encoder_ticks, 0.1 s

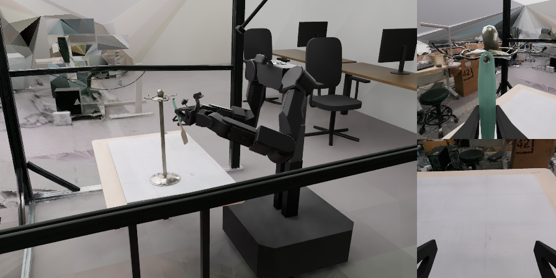R joints 3 21 -15 -105 -26 8 39, 443 -362 141, 93 2 -36, 0 -100 -4, 99. L joints 41 -34 -27 87 55 -23 -16, 573 146 353, 68 -73 11, -73 -68 -1, 16. Camera 998 1682 802, -32 -88 -34, -94 35 0
2078,2281,1879,848,1751,2136,2488,99,2510,1666,1743,3042,2668,1783,1860,16

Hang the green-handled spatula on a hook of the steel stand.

2078,2281,1879,848,1751,2136,2488,99,2493,1695,1754,3009,2639,1767,1946,0
